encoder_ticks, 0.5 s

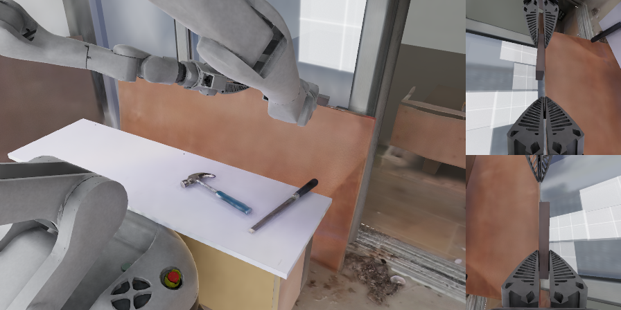R joints -25 -55 -60 -68 -16 3 -17, 706 -337 290, 92 20 -33, 34 -7 94, 25. L joints 23 4 60 -62 51 23 -1, 690 -134 299, 85 -39 -35, -35 5 -93, 2. Camera -325 -687 747, 73 43 -52, 51 -86 0
1768,1426,1364,1274,1862,2078,1854,25,2311,2096,2731,1341,2628,2315,2040,2

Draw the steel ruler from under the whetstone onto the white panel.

1768,1425,1365,1271,1863,2075,1856,22,2372,2258,2690,1160,2626,2294,2003,0
